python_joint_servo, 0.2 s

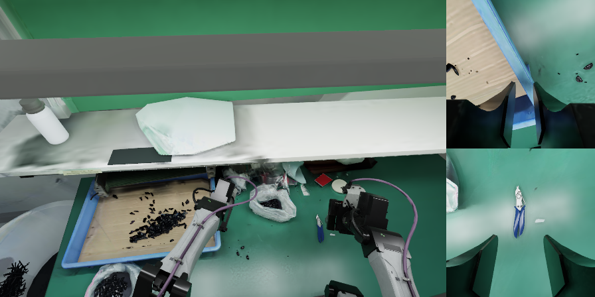R joints -22 49 43 -40 -4 -4, 226 -322 150, 66 -19 -72, -28 -96 0, 57. L joints -29 89 65 -44 -4 1, 290 97 101, 37 -12 -92, -46 -88 -7, 22. Camera -29 120 866, 67 -9 -73, -14 -99 0
right.servo_j([-0.387, 0.862, 0.749, -0.701, -0.073, -0.078])
right.gripper.move(0.057)
left.servo_j([-0.502, 1.553, 1.141, -0.771, -0.072, 0.011])
left.gripper.move(0.022)

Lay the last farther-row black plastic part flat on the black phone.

left.servo_j([-0.368, 1.453, 1.097, -0.833, 0.027, 0.286])
